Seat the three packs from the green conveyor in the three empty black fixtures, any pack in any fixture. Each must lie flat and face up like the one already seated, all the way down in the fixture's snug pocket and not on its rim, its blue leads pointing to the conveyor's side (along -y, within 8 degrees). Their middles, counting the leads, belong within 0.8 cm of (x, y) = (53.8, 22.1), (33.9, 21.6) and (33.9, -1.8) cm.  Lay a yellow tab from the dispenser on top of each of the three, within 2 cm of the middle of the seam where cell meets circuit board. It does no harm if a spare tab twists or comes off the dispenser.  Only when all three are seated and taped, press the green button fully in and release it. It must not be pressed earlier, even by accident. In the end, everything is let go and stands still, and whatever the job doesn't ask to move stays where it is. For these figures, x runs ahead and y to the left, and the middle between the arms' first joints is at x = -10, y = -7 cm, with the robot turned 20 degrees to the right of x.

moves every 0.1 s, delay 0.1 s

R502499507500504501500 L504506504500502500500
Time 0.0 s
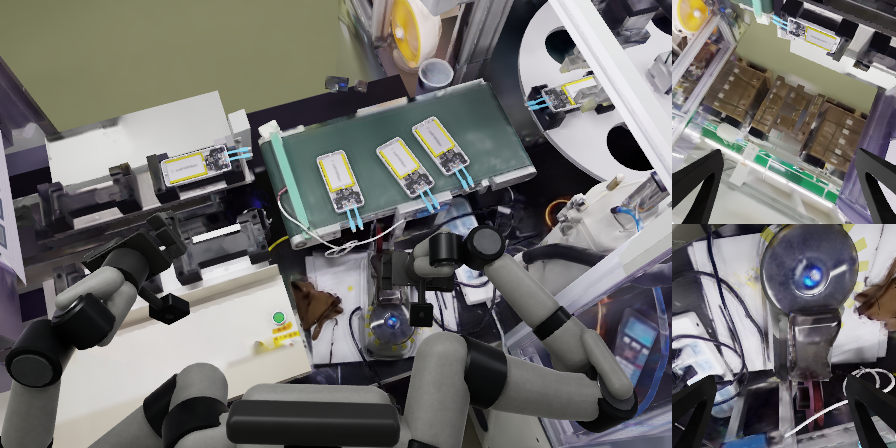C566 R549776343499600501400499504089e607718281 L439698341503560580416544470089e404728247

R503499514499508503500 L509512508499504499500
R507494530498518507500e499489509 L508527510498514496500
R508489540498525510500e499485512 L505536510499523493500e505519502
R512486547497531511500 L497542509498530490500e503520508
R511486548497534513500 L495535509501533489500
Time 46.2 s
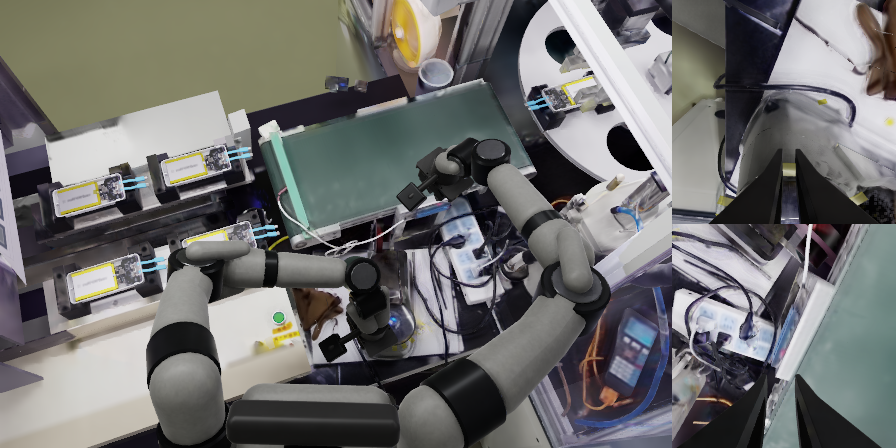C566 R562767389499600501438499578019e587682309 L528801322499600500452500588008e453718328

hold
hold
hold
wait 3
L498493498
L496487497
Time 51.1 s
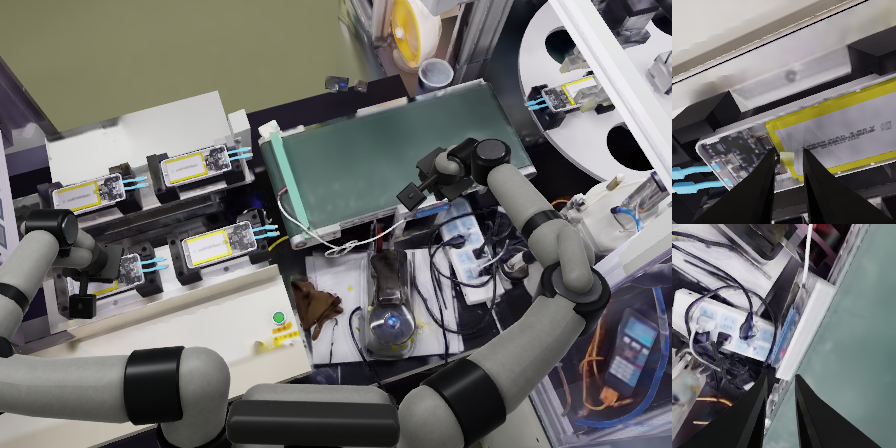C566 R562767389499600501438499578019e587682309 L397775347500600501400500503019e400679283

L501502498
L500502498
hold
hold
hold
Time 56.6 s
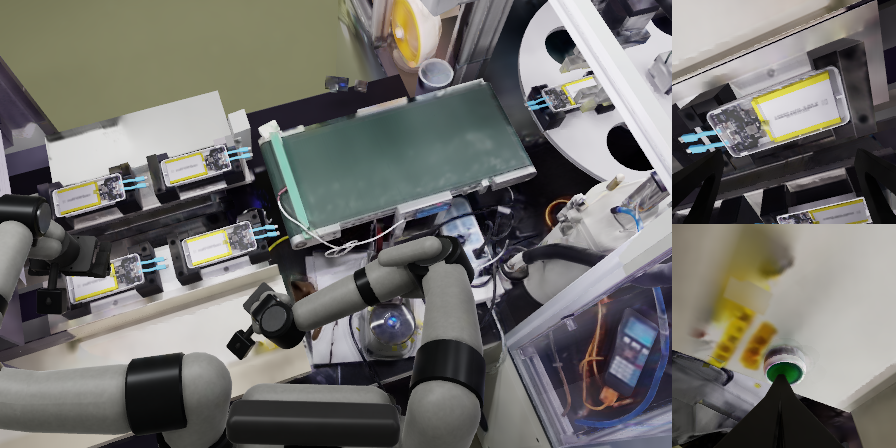C566 R481795332511598514425499566008e549704328 L391758344500600499400500503089e401673277

R500466501500501500540
R503467501500501499540
R504473501500501499540
R503477501500501499534
R503486499499501499518
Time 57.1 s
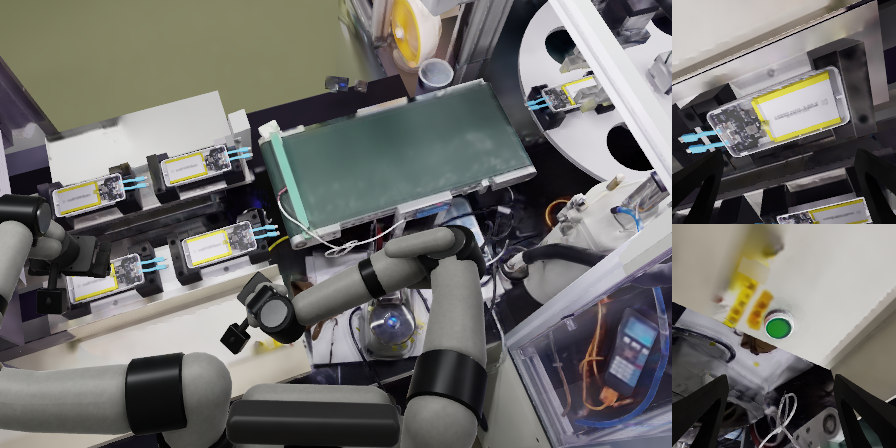C566 R480780332510598515425498566084e551695328 L391758344500600499400500503089e401673277

R502491500499501499506
R503496499
R502498499
R501499498
R501499499
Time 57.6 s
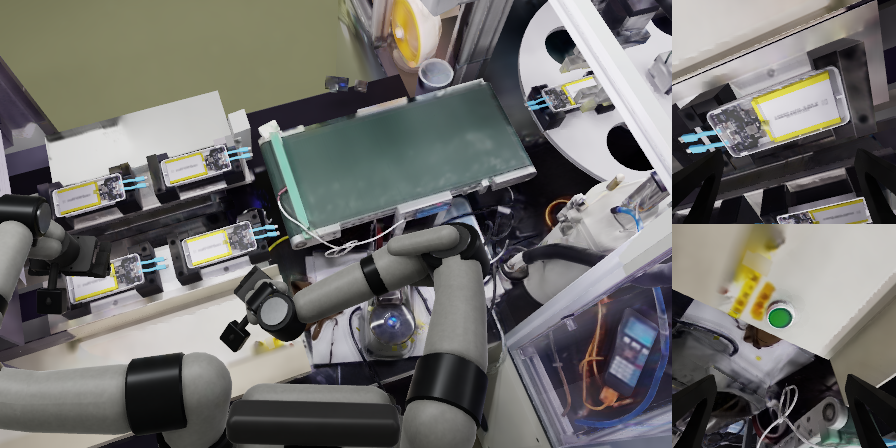C566 R481778332511598514425499566089e552693328 L391758344500600499400500503089e401673277

R501499499
R501499499
hold
hold
hold
hold
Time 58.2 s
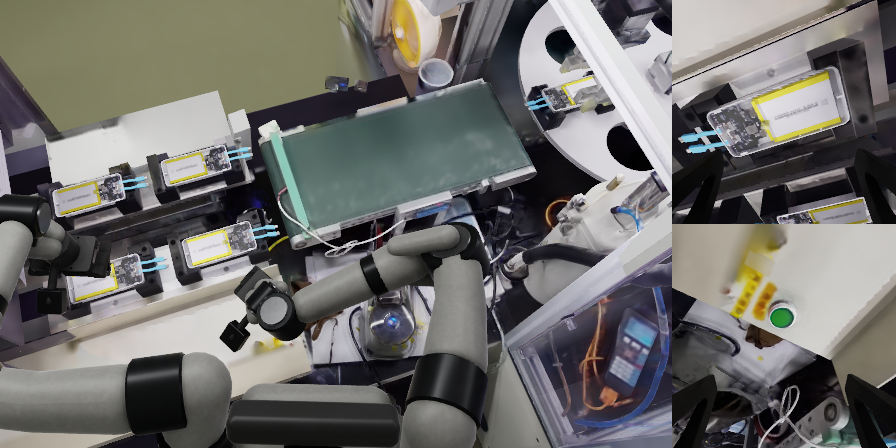C566 R481778332511598514425499566089e552693328 L391758344500600499400500503089e401673277

hold
hold
hold
hold
hold
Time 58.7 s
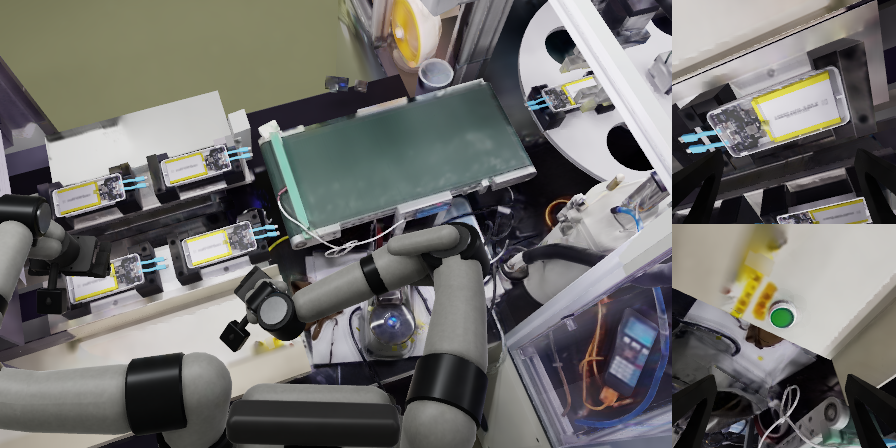C566 R481778332511598514425500566089e552693328 L391758344500600499400500503089e401673277

hold
hold
hold
hold
hold
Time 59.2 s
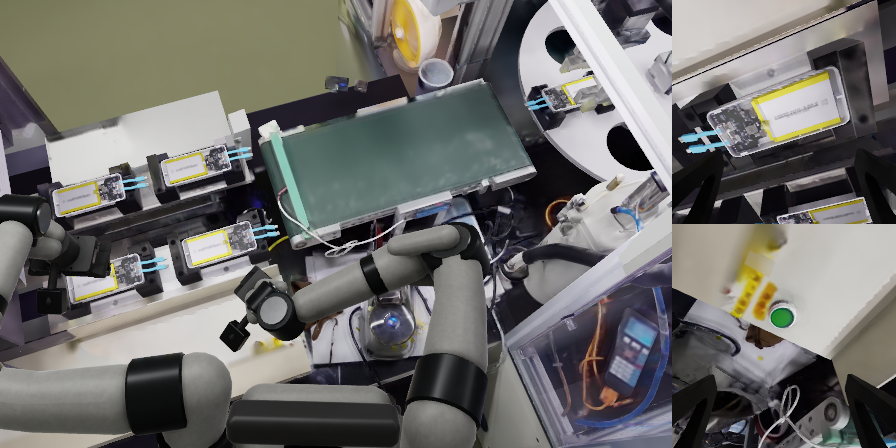C566 R481778332511598514425500566089e552693328 L391758344500600499400500503089e401673277

done
